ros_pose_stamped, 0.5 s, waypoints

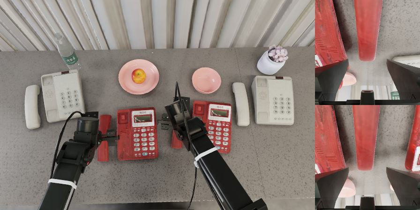R 426 -75 98, 45 -1 -89, 6 100 1, 69. L 357 230 97, 46 5 -89, -10 99 0, 69. Camera 152 5 892, 39 1 -92, 4 -100 1
right_pose: {position: {x: 0.4257, y: -0.0752, z: 0.0978}, orientation: {x: 0.030, y: 0.972, z: 0.001, w: 0.231}}
right_gripper: {position: 0.0688}
left_pose: {position: {x: 0.3565, y: 0.2296, z: 0.0973}, orientation: {x: -0.049, y: 0.970, z: 0.011, w: 0.238}}
left_gripper: {position: 0.0691}

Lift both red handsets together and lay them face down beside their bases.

right_pose: {position: {x: 0.4047, y: -0.0760, z: 0.1431}, orientation: {x: 0.029, y: 0.962, z: -0.011, w: 0.273}}
right_gripper: {position: 0.0838}
left_pose: {position: {x: 0.3364, y: 0.2266, z: 0.1429}, orientation: {x: -0.049, y: 0.960, z: 0.015, w: 0.277}}
left_gripper: {position: 0.0838}
